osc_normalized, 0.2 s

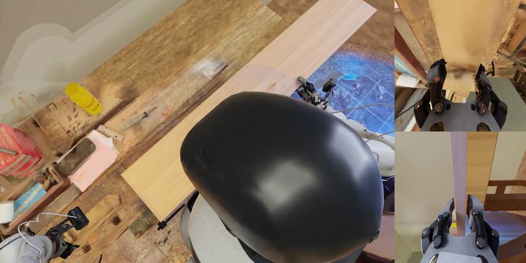R 179 -657 10, 95 -30 -2, -2 1 -100, 29. L 350 483 69, 4 0 -100, -100 2 -4, 61. Camera 118 73 951, 22 -21 -95, -70 -71 0

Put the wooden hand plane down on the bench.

[0.002, -0.004, 0.002, 0.002, -0.006, -0.007, 0.53, -0.006, 0.000, -0.080, 0.002, 0.003, -0.001, 0.65]
